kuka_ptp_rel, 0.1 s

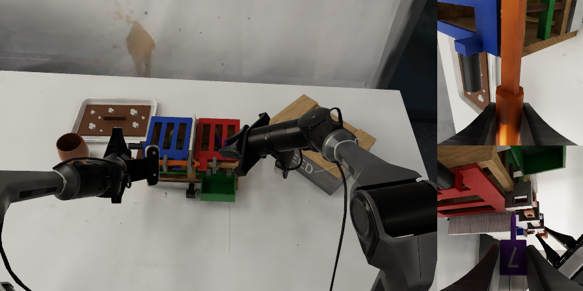R joints 7 102 -68 66 49 79, 369 -48 179, 24 76 -61, -96 29 -1, 21. L joints -37 92 -43 72 33 -8, 361 200 117, 69 18 -70, -71 -2 -70, 19. Camera -152 -69 821, 63 5 -77, 8 -100 0

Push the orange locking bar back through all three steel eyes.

R: GRIP(0.0)
L: PTP_REL {A1 -1.08, A2 0.56, A3 -0.76, A4 -0.61, A5 0.81, A6 -0.16}
L: GRIP(0.0)
